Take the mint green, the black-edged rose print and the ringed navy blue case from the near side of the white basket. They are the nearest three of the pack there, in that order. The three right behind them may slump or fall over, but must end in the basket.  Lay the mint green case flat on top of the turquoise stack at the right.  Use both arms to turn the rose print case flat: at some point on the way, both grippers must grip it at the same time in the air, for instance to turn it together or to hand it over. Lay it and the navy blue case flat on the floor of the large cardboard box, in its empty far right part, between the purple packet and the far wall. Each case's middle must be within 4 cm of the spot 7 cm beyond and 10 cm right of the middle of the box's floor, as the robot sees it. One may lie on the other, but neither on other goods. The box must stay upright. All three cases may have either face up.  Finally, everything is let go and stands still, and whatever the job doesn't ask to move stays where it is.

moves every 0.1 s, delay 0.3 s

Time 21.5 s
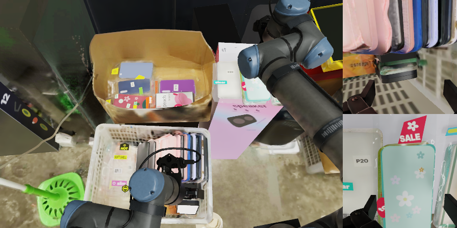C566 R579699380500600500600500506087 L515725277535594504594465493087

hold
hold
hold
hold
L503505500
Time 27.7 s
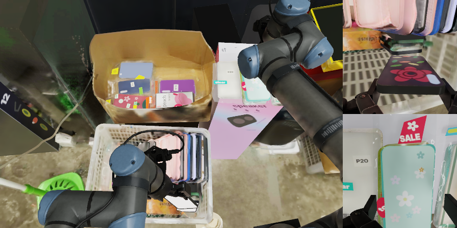C566 R579699380500600500600500506087 L506713275539591485592461504076

L493451508504494485490
L495458507504495488490
L496467505504495491490
L497480504502497494490
L499491502501498497490
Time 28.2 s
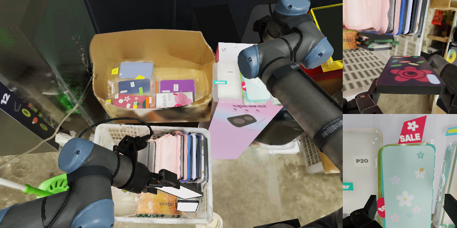C566 R579699380500600500600500506087 L501689278563577492578438510076

L500498501
hold
hold
hold
R491497495501497501500
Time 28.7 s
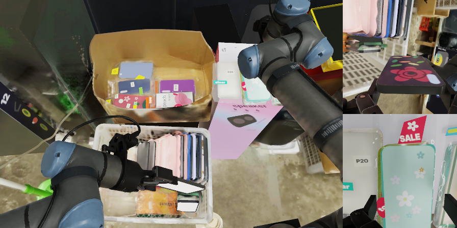C566 R579699380500600500600500506087 L501682279568573497573432511076

R468491483502489502500
R437481462504478505500
R411474439506467508500
R399470416507458511500
R398471396508452512500
R408474381508448513500
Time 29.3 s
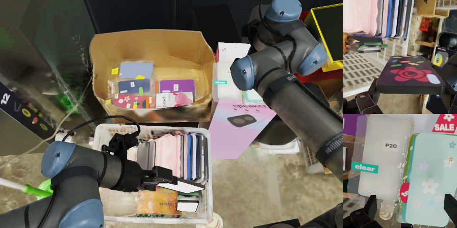C566 R565695370496600502597504523087 L500682280568573497573432511076

R424480373508447514500
R443487374507449515500
R462493383506453514500
R478498400505459512500
R490500424504468509500
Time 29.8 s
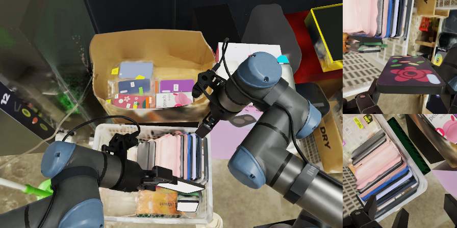C566 R526683319473596501550513585087 L500682280568573497573432511076

R496501454502480506500
R498501480501492503500
R499501496
hold
hold
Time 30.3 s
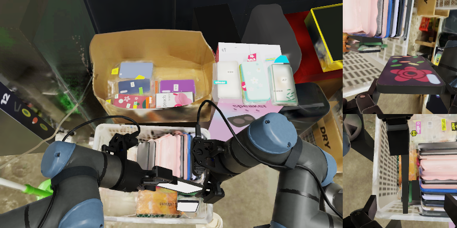C566 R519682282460591489499512599087 L500682280568573497573432511076

hold
hold
R498503499500500500460
R497505499500500500460
R497507499500500500460
R498506499500500500460
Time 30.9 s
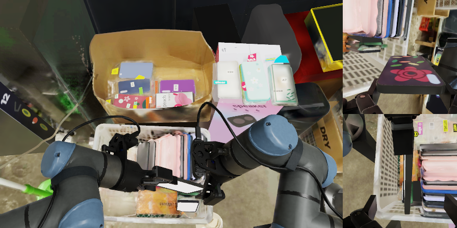C566 R519682281460591489498512599087 L500682280568573497573432511076

R498506499500500500472
R497505499500500500478
R498504500500500500491
R498504500
R499504500
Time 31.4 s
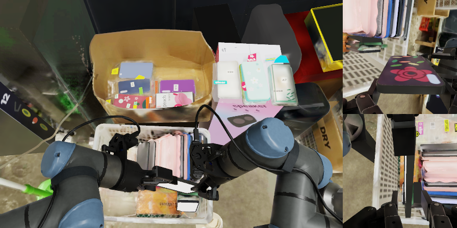C566 R518685281459591489498512599029 L500682280568573497573432511076

R498504500
R499503499
R498503499
R499503499
R499503500
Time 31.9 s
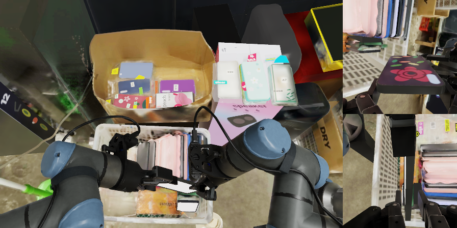C566 R517686281459591489498512599024 L500682280568573497573432511076

R499503500
R499503500
R499503500
R499503499
R498503499
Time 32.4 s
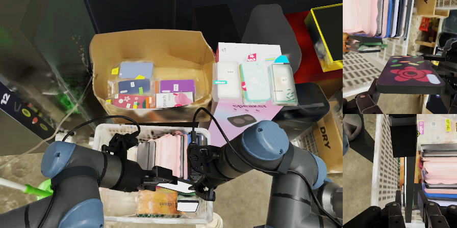C566 R517688281459591489498512599024 L500682280568573497573432511076

R498503499
R499503500
R499502500500500500476
R500501500500500500476
R500501500500500500477
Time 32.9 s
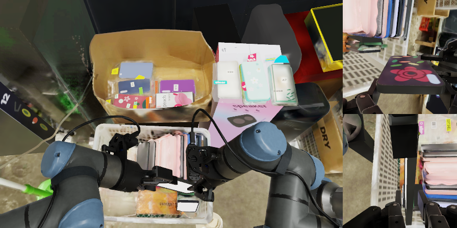C566 R516689280459591489498512599024 L500682280568573497573432511076

R500501500500500500492
R500501500500500499492
R500500500500500499492
hold
hold
hold
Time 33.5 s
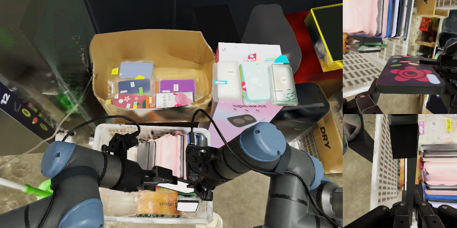C566 R516689280459591489498512599009 L500682280568573497573432511076

L499499500500500500514
L498498500500500500512
L498498500500500500512
L499498500500500501507
hold
